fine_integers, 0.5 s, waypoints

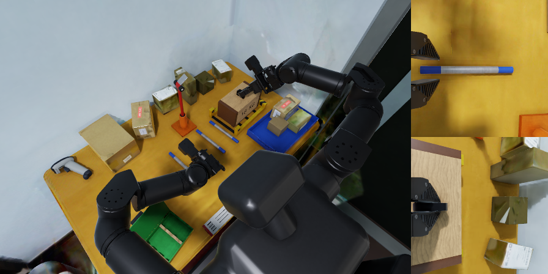R 515 -528 157, 58 3 -82, 5 -100 0, 12. L 390 -84 68, 34 1 -94, 5 -100 0, 30. Camera 21 188 1002, 41 -38 -83, -68 -73 0
51493,-52844,15666,-29781,-758,-9443,1222,38968,-8382,6801,-30859,-707,-5485,3033

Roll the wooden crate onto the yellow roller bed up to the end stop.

51487,-53476,15765,-29803,-716,-9451,0,38948,-8390,6809,-30871,-670,-5493,2916
